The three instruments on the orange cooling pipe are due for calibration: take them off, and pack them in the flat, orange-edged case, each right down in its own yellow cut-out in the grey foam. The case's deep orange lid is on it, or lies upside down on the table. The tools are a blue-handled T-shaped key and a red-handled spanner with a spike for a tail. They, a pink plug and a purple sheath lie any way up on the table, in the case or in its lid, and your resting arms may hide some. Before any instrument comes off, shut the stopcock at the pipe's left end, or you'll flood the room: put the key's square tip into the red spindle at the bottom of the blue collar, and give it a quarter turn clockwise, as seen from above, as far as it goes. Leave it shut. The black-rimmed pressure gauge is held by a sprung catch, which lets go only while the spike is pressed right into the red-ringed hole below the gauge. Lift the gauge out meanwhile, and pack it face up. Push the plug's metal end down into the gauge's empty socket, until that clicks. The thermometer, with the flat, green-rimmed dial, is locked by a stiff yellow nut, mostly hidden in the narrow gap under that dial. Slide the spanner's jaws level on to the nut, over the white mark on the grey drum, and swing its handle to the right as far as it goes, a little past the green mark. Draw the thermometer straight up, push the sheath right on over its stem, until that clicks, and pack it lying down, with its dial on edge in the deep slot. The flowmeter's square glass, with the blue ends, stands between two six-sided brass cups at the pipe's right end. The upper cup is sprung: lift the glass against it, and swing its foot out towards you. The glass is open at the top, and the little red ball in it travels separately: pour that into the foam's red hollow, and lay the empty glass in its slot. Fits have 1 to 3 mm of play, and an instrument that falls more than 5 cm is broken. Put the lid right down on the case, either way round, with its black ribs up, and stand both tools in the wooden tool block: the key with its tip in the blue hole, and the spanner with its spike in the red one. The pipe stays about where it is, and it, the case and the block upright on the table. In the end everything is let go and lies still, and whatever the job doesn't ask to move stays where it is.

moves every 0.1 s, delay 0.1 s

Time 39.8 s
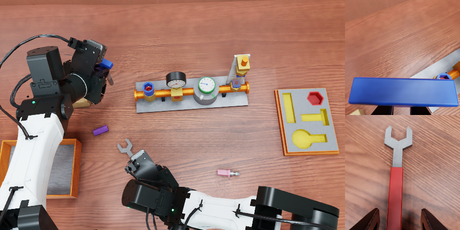C570 R479718289464577553581496559037 L454677346532562572591502458014

R489494513502504504500 L454506501500483499490
R489493513502503505500 L454506500500483499490
R489493513502503505500 L455506500500483499490
R490492512502503504500 L454506500500483500490
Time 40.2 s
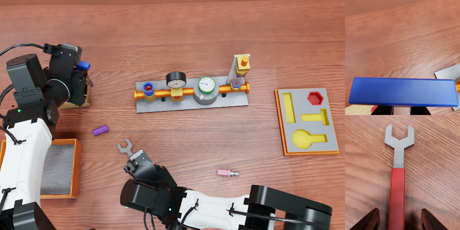C570 R477719289464576554581497559037 L439679346519561577597502475014

R492492511502503503500 L453507500500483500490
R491490511502503504500 L454508500499483499490
R492490511502503504500 L453511500499483499490
R492490510502503504500 L455515501498484498490
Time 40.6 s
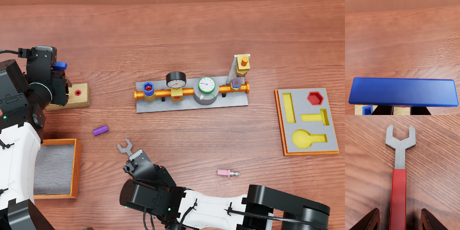C570 R477720289464576553581497559037 L425679345505559580600503492014

R492490511502503504500 L460518500497485498490
R494492509502502503500 L467518500496488498490
R497495506 L475518501497491498490
R499498502 L480519502498493498490
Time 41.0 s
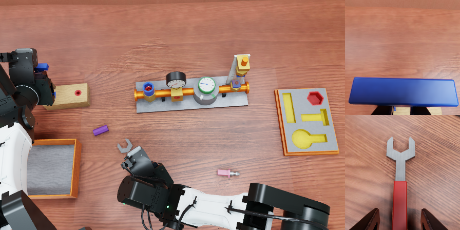C570 R475717292463575555582498557037 L415682345495560580600502505014

L483519502498494498490
L487520500497495498490
L490520499497496498490
L492520500498497499490
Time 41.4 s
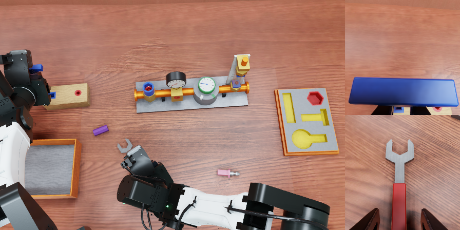C570 R475717292463574556582498557037 L412684345492560580600502509014

L494520500498498499490
L494521499497498498490
L495520499497498498490
L494517500497498498490
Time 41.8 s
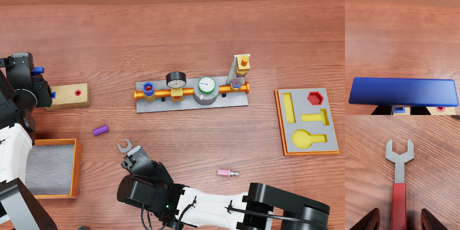C570 R475717292463574556582498557037 L412687345491559580600502510014

L495514500497499498490
L495512500497499499490
L495511500
L495511500
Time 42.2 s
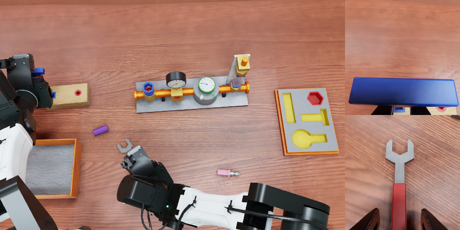C570 R475717292463574556582498557037 L412688345491560580600502510014

L495511500
L495508500
L497504501
L498500501
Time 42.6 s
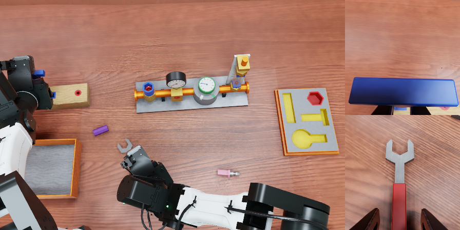C570 R475717292463574556582498557037 L411691345491562578599501511014

L499499501
L499498502
L499498501
L499498501
L499497501
L499497502
L500497502
L500497502
L500497502
R498503503 L499499502
R495506506500500501500 L499501501
R494509508 L500502500
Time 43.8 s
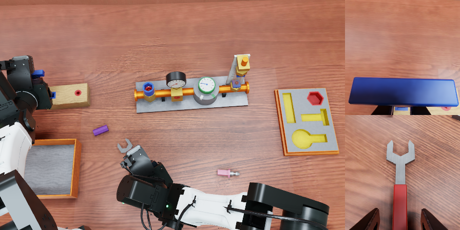C570 R474717293462574556582499557037 L411691345491562578599501511014

R496510507
R497507504
R497506503
R496506503
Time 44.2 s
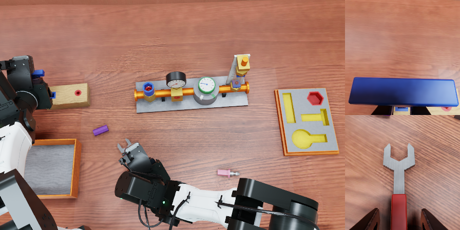C570 R473720295463573557583499556037 L411691345491562578599501511014

R497507504 L500502499
R497508503 L500502499
R497507503 L500502499
R498505501 L501502499
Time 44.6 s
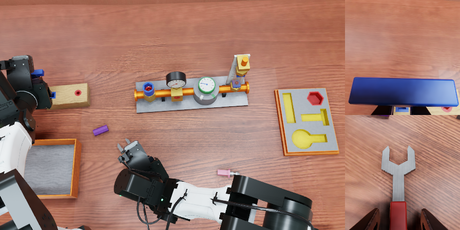C570 R472722297463573557583499556037 L410691346490561578599501511014

R499503499 L501502499
R500503498 L501502499
R500502498 L501502499
R500503498 L501502499
R500502498 L501502499
R500502498 L501502499
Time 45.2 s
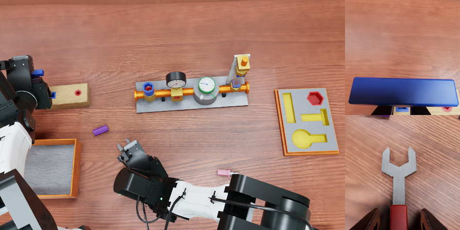C570 R472722297462573557583499556037 L410691346490561578599501511014

R500502499 L501502499
R500502499 L501502499
R500502499 L501502499
R501502499 L501502499
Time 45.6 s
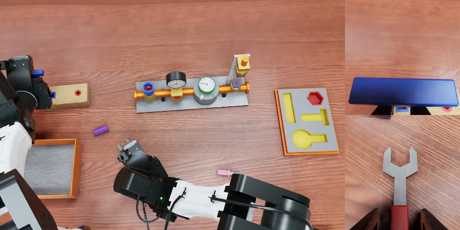C570 R471722297462573556582499557037 L410691345490562578599501511014

R501502499 L501502500
R501502499
R501502499
R501502499
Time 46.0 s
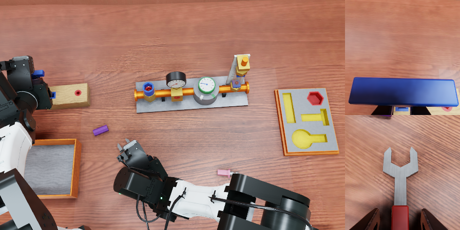C570 R471722297462574556582499557037 L410691345491562578599501511014

R501502499
R501503499 L501501500
R501503498 L501502499
R501503498 L501502499
R501503499 L501502499
R502503499 L501502500
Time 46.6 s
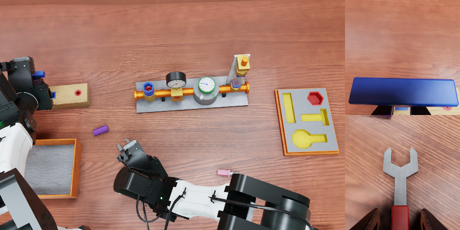C570 R471722297462573556582499557037 L411692345491562578599501511014

R502503499 L501502500
R502503499 L501503500
R502503499 L501503500
R502503499 L501504500
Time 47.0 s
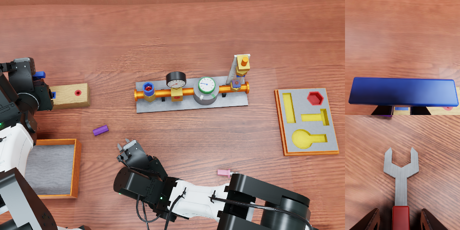C570 R471722297462573556582499557037 L411693345491562578599501511014

R503503499 L501504500
R503503500 L501503500
R502503500
R502503499
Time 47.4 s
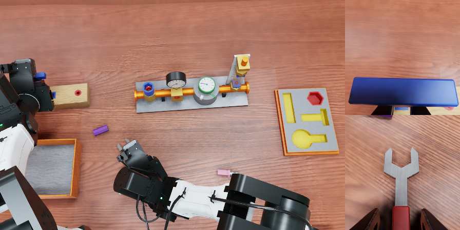C570 R471722297461573556582500557037 L411694345491562578599501511014

R502503499
R503502499
R503502500
R502502500
R502503499
R502502499
R502502499
R502502500
R502502500
R502502500
R502502499499500499463 L500505500
R502502499499500499463 L500509500
R502502499499500499487 L500511500
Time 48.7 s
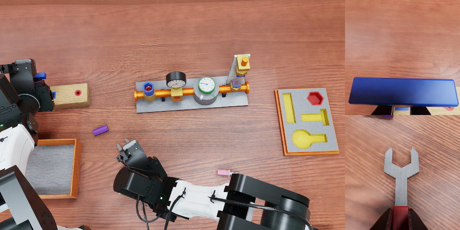C570 R471722297461573556582500557014 L411695345490562578599502511014

R502502499500500499487 L500509501
R502502499500500499487 L499507501
R502502499 L499507501
R503502500 L499507501
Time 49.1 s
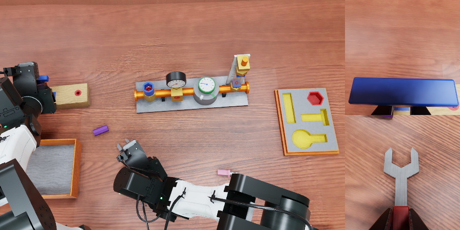C570 R471722297461573556582500557014 L411698345491562578599501511014

R503502500 L500506501
R502502499 L500503501
R502502499
R502502500 L499498501
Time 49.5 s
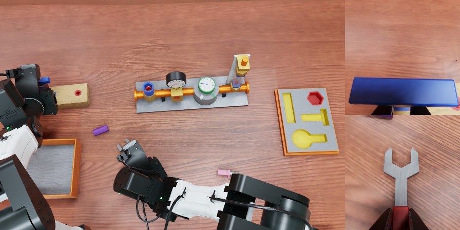C570 R471722297461573556582500557014 L411700345491562578599501511014

R503502500 L499498501
R503502500 L499498501
R503502500 L499498501
R503502499
R502502499
R503502499
R503502500
R503502500
R503502500
R502502499
R503497499 L500499501501500500526
R503492500 L499499501501500500526
R506480502500503499490 L500500500500500499519
R508468504500506500490
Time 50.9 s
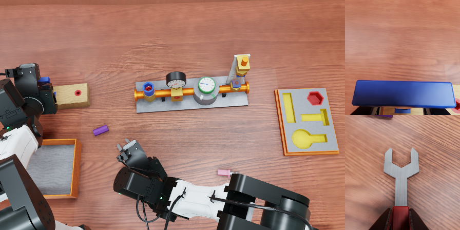C570 R472722297463574556582498557015 L410700346490561579599502511038

R513468510501513502490 L501500497
R513469517503520506490 L501499495
R515469523505525507490 L502496492
R518468526506528508490 L502493489
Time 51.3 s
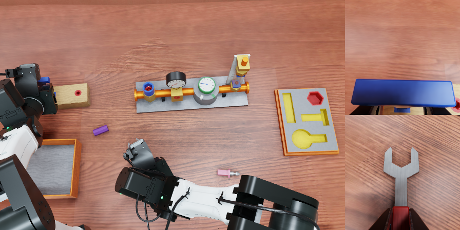C570 R480721297476578558589493546015 L411700345491562578599501511038

R518466528507530509490 L502488485
R516465529508530510490 L501482482
R514464529509530512490 L501480481
R511463531511530513490 L502481481
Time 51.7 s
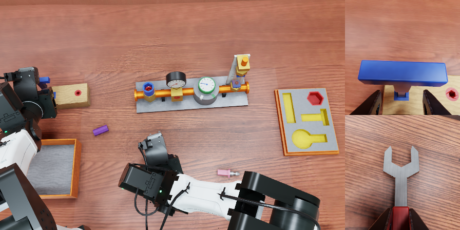C570 R491721302497579562597488521015 L411698341490563577599500512038

R509463532512530512490 L502486487
R508463533513529512490 L502491492
R509464533514529512490 L502495495
R510464533514529511490 L502497495
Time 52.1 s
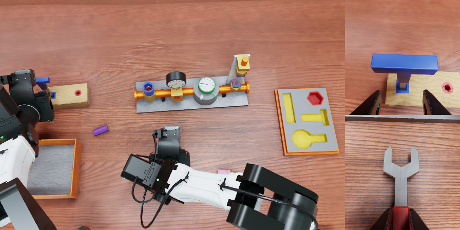C570 R500719308514577562599487494015 L411695339490562578599501512038

R509464533515529510490 L502496495
R507465532515528511490 L501496496
R500467528515521511490 L501497498
R497469528515515511490
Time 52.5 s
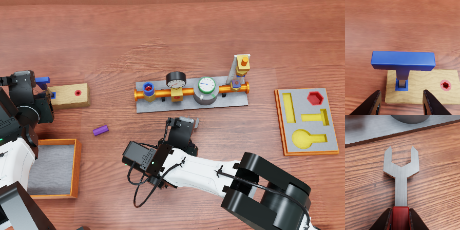C570 R507716314531575559593488466015 L411694337491561578599501511038

R496471527514510509490
R496472527512508507490
R495472526511506506490
R493472525511504506490
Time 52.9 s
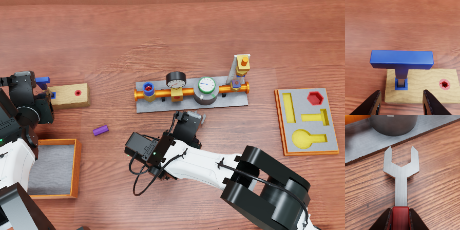C570 R509716317534574558591491459015 L412694337491562578599501511038

R492472524511502506490
R492472523511501505490
R492473523511501505490
R493473522510500504490
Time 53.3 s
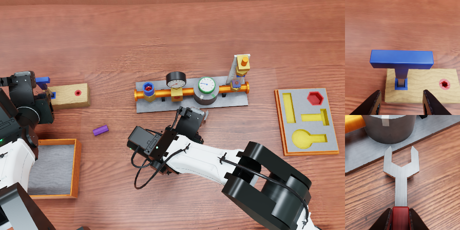C570 R511716319534574558590492457015 L412694337491562578599501511038

R492473520510500503490
R492473518510500503490
R491473516510500503490
R491473516510500504490
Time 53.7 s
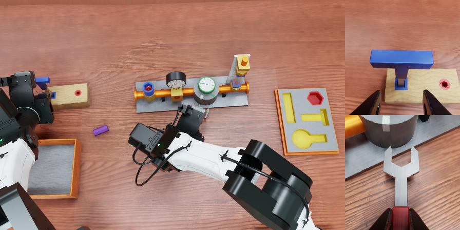C570 R511716320534574558590492458015 L412694337491562578599501511038

R491473516510500504490
R491473516510500504490
R492474514509501503490
R492477511507501504490
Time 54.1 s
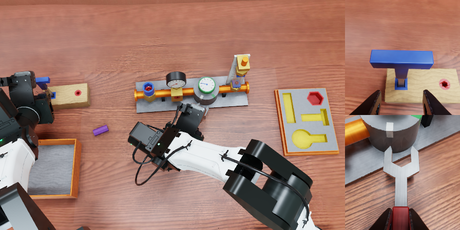C570 R510714323533572561590494458015 L412694337491562578599501511038

R494482507505500503490
R498488502503500502490
R498492501
R498495500
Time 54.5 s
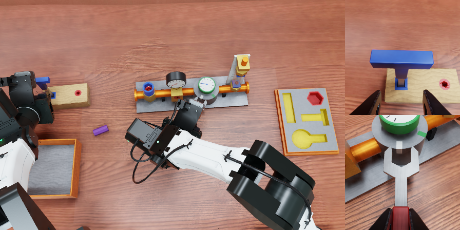C570 R509710324532569565590498457015 L412694337491562578599501511038

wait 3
R500500502
R501501503
R502501505
R502501506
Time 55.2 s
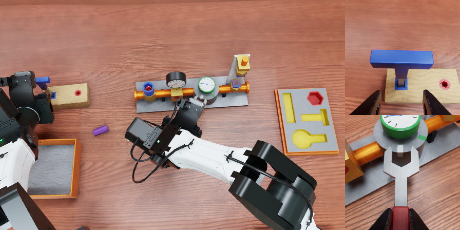C570 R509710325532569565590498457015 L412694337491562578599501511038

R502502506
R501502505
R501502504
R500502502
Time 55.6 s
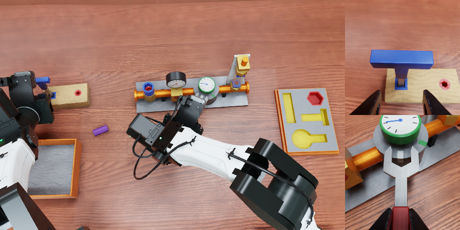C570 R510709327532569565590499457015 L412694337491562578599501511038

R499502501
R499503500
R499503500
R499503500
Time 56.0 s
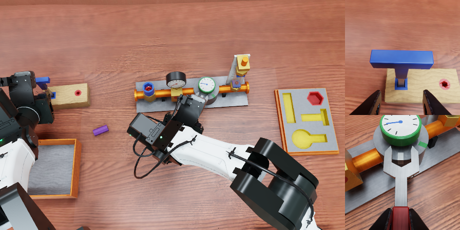C570 R510709327532569565590499457015 L412694337491562578599501511038

R500503500
R500503500
R500503499
R500503499
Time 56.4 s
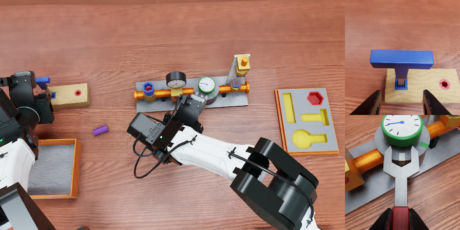C570 R510709327532569565590499457015 L412694337491562578599501511038

R500502499
R500502499
hold
R501502500
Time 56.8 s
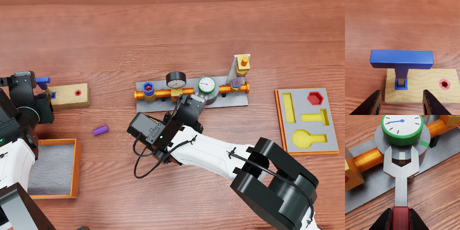C570 R509710327531569565590499457015 L412694337491562578599501511038

R502502501
R503501502
R503502502
R504502502
R503502502
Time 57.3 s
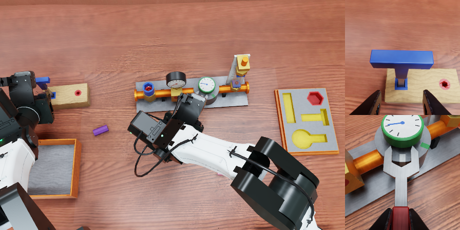C570 R510710328531569565590499457015 L412694337491562578599501511038

R504502502
R504501503
R504501502
R504501501
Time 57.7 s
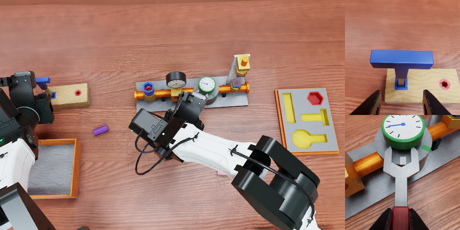C570 R510710329531570565590499457015 L412694337491562578599501511038

R503502500
R502502499
R502502499
R503502499
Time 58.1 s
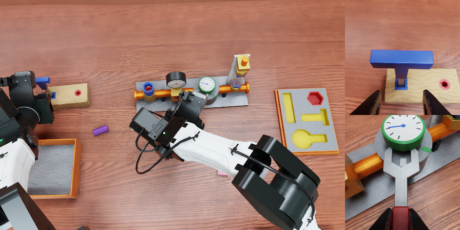C570 R510710329531570565590499457015 L412694337491562578599501511038

R503502499
R502502499
R503502498
R503501499
R503502499
R502501499
R502501499
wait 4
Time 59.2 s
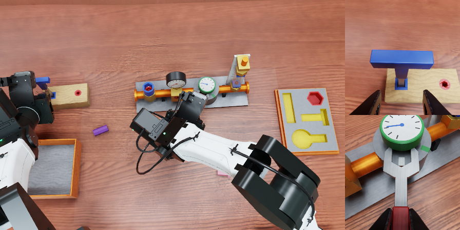C570 R511710329532570565590499457015 L412694337491562578599501511038

hold
R502500502
R503500504
R503500506
R502499508
R502499507
R501499508
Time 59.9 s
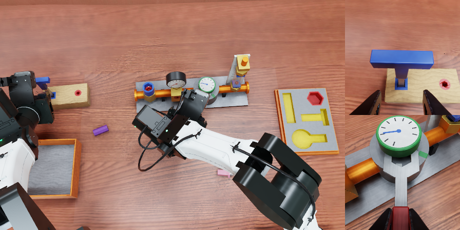C570 R512710331532569564590498457015 L412694337491562578599501511038

R502499508
R502499508
R502499509
R503499510
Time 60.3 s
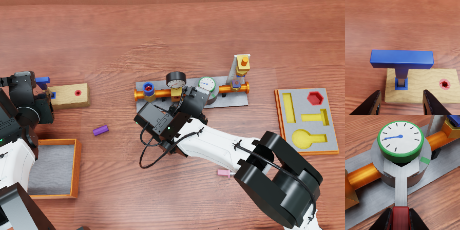C570 R513710333532569565591498458015 L412694337491562578599501511038

R503499510
R502499510
R501499508
R500499506
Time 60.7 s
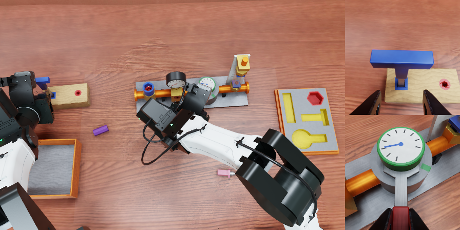C570 R514710335532569565591498458015 L412694337491562578599501511038

R500499505
R499499505
R499499505
R499499505
R499499505
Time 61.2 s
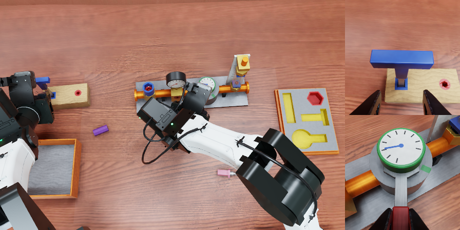C570 R514710335532570564591497458015 L412694337491562578599501511038

R499499504
R499500502
R498500501
R498500501
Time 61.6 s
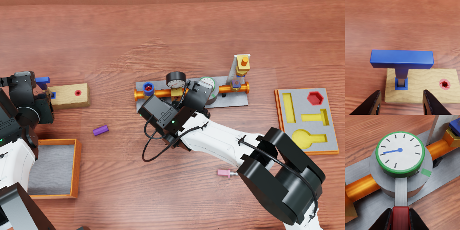C570 R514709336531570564591498458015 L412694337491562578599501511038

R498500501
R498501501
hold
hold
R503500498499492500490
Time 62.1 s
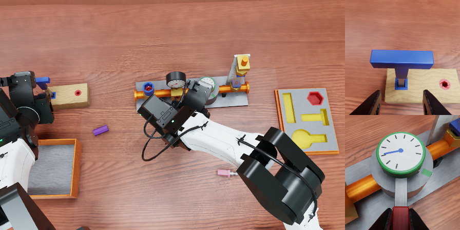C570 R514709336532570564590499457015 L412694337491562578599501511038

R507499496498484501490
R512498494498476500490
R515497493496472498490
R516497494495470496490
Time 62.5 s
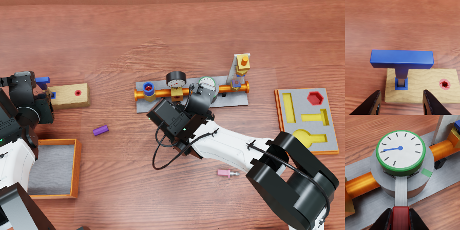C570 R516710335519569570596503471015 L412694337491562578599501511038

R516497495496469495490
R516498496497468495490
R516498497498468495490
R516498498498468495490
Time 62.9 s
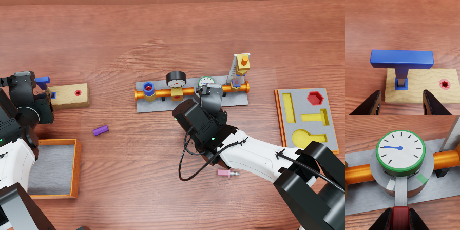C570 R520710334500570571600501499015 L412694337491562578599501511038

R516498499499469495490
R515499500500469496490
R515499500500469497490
R514499500501469497490
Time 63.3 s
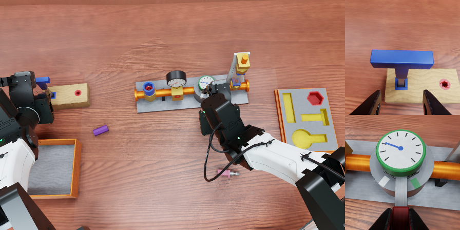C570 R525710335481571567596500527015 L412694337491562578599501511038

R513499499501470498490
R509499498502477498490
R507500497502480498490
R507500497501481499490
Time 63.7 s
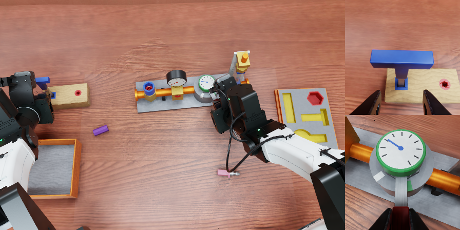C570 R529710337467572561588499548015 L412694337491562578599501511038

R507501498501480499490
R505500497501484500490
R504500498501484499490
R505500498500484499490
